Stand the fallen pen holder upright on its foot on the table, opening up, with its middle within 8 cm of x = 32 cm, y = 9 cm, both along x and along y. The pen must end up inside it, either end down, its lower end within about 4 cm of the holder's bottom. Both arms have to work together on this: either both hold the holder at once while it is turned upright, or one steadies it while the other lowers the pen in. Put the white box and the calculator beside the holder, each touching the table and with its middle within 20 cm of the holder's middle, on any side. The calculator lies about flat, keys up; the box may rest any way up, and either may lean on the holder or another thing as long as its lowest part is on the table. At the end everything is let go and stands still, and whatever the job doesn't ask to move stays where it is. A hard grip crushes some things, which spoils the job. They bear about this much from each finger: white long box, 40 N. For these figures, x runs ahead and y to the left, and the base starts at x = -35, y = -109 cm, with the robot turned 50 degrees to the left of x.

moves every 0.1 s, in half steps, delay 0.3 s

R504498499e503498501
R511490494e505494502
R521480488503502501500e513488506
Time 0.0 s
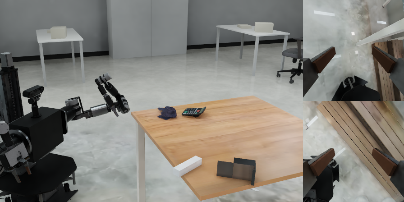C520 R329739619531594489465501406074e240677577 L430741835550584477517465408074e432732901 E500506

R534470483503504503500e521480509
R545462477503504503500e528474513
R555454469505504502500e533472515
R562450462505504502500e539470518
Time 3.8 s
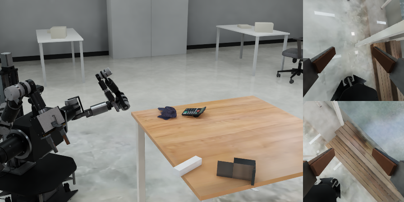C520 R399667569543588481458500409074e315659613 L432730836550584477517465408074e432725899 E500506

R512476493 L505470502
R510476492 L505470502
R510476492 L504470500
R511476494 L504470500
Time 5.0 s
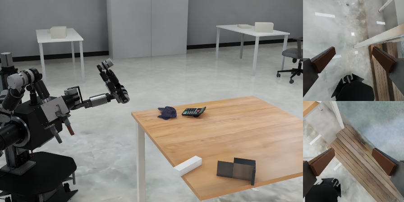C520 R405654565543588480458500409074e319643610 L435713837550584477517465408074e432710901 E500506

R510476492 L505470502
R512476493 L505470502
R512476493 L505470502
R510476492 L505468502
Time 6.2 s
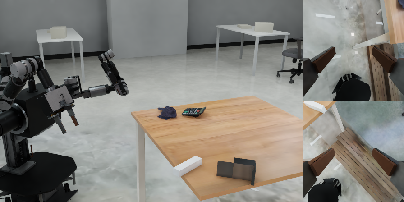C520 R412640560543588480458500409074e324626608 L438696838550584477517465408074e431694903 E500506

R511476494 L503470503
R510476492 L503470503
R510476492 L505470502
R511476494 L504470500
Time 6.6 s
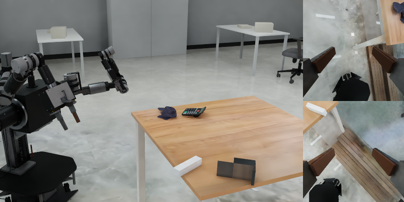C520 R415635558543588480458500409074e325619607 L439689839550584477517465408074e431688904 E500506

R512476493 L504470500
R512476491 L505470502
R510476492 L505470502
R511476494 L505470502
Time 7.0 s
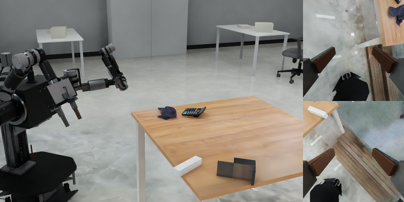C520 R417631557543588480458500409074e327614607 L440684839550584477517465408074e430683905 E500506

R511476494 L505470502e501476497
R510476492 L505470502e500476496
R511476494 L504470500
R511476494 L504468500
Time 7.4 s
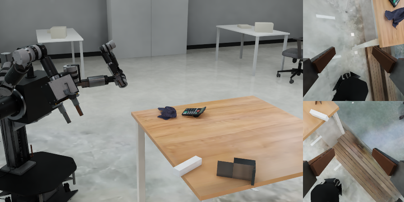C520 R419627555543588480458500409074e328608606 L441679840550584477517465408074e429677906 E500506

R511476494 L505468502
R511478494 L503472503
R510478492 L503472501
R510476492 L505470502
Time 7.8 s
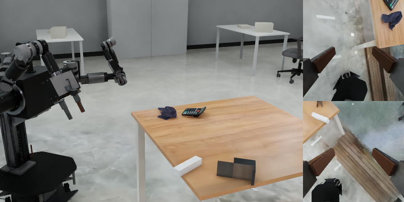C520 R421622554543588480458500409074e330602605 L442673840550584477517465408074e429672906 E500506

R511476494 L505468502
R511476494 L505468502
R510476492 L505470502
R510474492 L505470502
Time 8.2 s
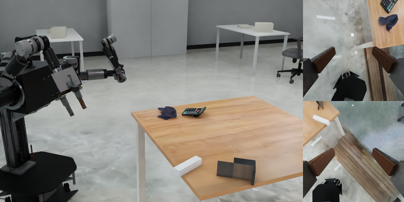C520 R423618552543588480458500409074e331596605 L443667840550584477517465408074e427666908 E500506

R511476494 L503470501
R505486496 L501482502
R502496499 L500494500
Le504504492
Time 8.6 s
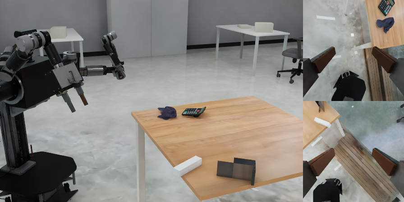C520 R425613551543588480458500409074e333590604 L444661840550584477517465408074e426660909 E500506

hold
E430650
E430650
E471608
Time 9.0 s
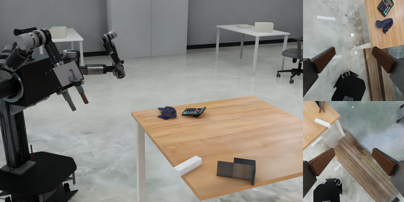C520 R426612551543588480458500409074e333588604 L444660841550584477517465408074e426658909 E498510

E498539
E499505
hold
hold
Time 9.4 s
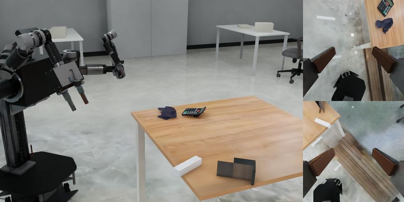C520 R426612551543588481458500409074e333588604 L444660841550584477517465408074e426659909 E486535

B505499503
B510499505
B515498507
B519497508
B521497509
B521496509
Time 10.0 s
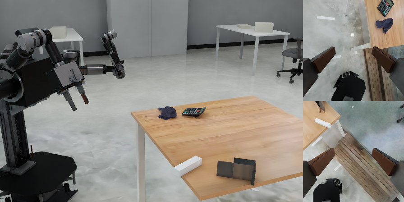C520 R428612551543588481459500409074e335588603 L445660841550584478517465408074e426659909 E486536

B521496510
B521496510
B521496510
B521496509
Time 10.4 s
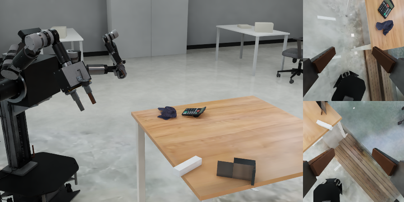C520 R435612551544588481460500408074e341588602 L447660841550584478519465408074e428659909 E486536

B521496509
B521496509
B521496509
B521496510
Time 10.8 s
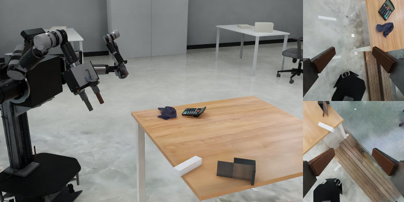C520 R443612551544588482461500408074e348588601 L451660841551584479520465409074e430659909 E486536

B521496510
B521496510
B521496510
B521496509
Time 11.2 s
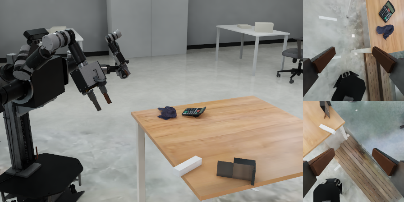C520 R452612551544588483463500407074e356588599 L454660842551584480522465409074e432659909 E486536

B521496509
B521496509
B521496509
B521496510
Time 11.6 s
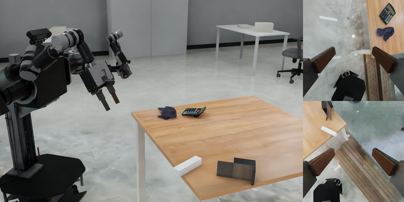C520 R459612552545588484465500407074e362588598 L457660842551584481523465409074e434659909 E486536

B521495510
B521495510
B521495510
B520496509
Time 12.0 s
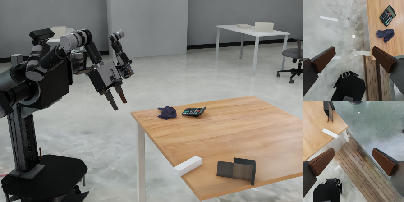C520 R468612552545588484466500406074e370588597 L460660843552584482525465410074e437659909 E486536

B520496509
B520496509
B521496509
B521496510
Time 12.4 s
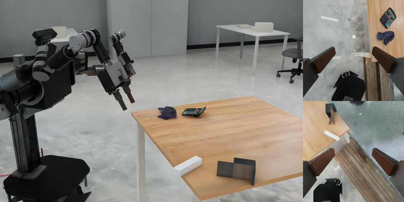C520 R475612553545588485468500405074e377588596 L463660843552584483526465410074e438659909 E486536

B521496510
B521496510
B521496509
B521496509
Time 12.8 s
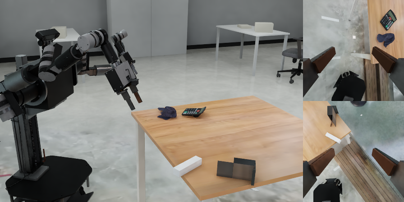C520 R482612554545588486469500405074e384588595 L466660844552584483528465411074e440659910 E486536

B521496509
B521495510
B521495510
B521495510
